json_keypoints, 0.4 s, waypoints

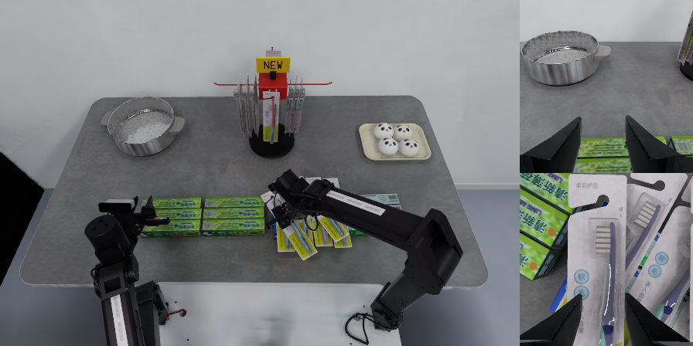R 258 -53 90, 30 18 -94, 52 -86 0, 32. L 236 329 208, 94 0 -35, 1 -100 0, 33. Camera -153 3 918, 56 3 -83, 2 -100 -2
{"right": {"points": [222.1, -74.6, 202.9, 244.0, -30.7, 90.2, 271.1, -75.6, 90.2]}, "left": {"points": [123.8, 328.4, 249.2, 236.6, 302.2, 207.8, 236.3, 355.5, 207.6]}}

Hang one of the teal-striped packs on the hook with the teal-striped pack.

{"right": {"points": [226.0, -73.7, 192.6, 247.9, -28.9, 80.4, 275.1, -73.3, 80.1]}, "left": {"points": [123.6, 328.0, 248.0, 236.8, 302.0, 207.5, 236.2, 355.9, 207.1]}}
